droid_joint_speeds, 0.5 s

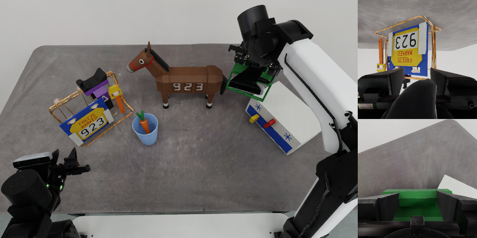R joints 19 107 109 -59 31 -141, 463 -236 255, 59 -33 -73, -49 -87 0, 56. L joints 8 11 12 -23 2 0, 228 327 139, 91 11 -40, -12 99 -1, 43. Camera -5 8 695, 52 -1 -85, -1 -100 0

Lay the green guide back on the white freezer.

[-0.52, 0.08, -0.09, -0.14, -0.06, 0.33, 0.83, 0.00, 0.00, 0.00, 0.00, 0.00, 0.00, 0.52]
